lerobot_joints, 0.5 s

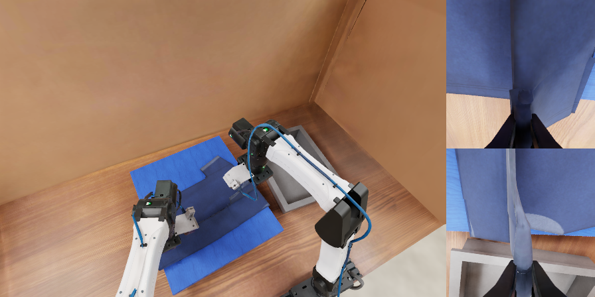R joints 16 107 110 -87 2 -85, 352 -159 221, 9 0 -100, 98 17 9, 11. L joints -23 96 82 -74 -12 62, 296 163 163, 10 16 -98, -99 -9 -12, 11. Camera 30 85 905, 55 -25 -80, -41 -91 0
{"right_j1.pos": 15.6, "right_j2.pos": 106.9, "right_j3.pos": 109.8, "right_j4.pos": -87.2, "right_j5.pos": 2.1, "right_j6.pos": -84.9, "right_grip.pos": 12, "left_j1.pos": -22.7, "left_j2.pos": 96.2, "left_j3.pos": 81.8, "left_j4.pos": -73.9, "left_j5.pos": -11.5, "left_j6.pos": 61.9, "left_grip.pos": 12}

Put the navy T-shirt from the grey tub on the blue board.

{"right_j1.pos": 14.8, "right_j2.pos": 115.1, "right_j3.pos": 116.4, "right_j4.pos": -90.1, "right_j5.pos": 0.8, "right_j6.pos": -86.8, "right_grip.pos": 0, "left_j1.pos": -20.6, "left_j2.pos": 104.1, "left_j3.pos": 86.3, "left_j4.pos": -74.7, "left_j5.pos": -8.7, "left_j6.pos": 65.0, "left_grip.pos": 0}
